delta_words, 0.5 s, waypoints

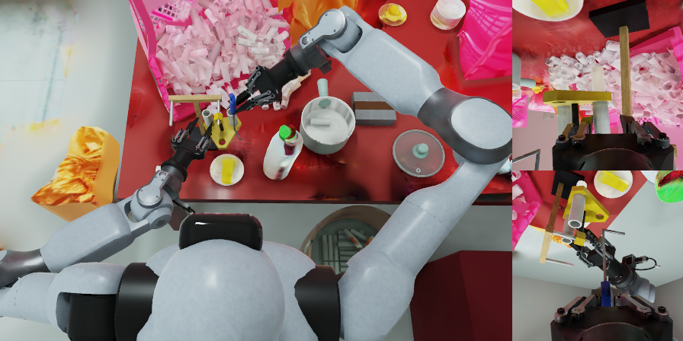R -39 877 490, -75 57 -33, 43 6 -90, 14. L -129 1033 535, 34 27 90, -94 2 35, 41. Camera 1208, 1 93 36, 100 -1 0

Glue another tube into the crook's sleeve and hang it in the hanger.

R right 0 close 14 L left 15 up 15 near 40 tipaway 0 open 1
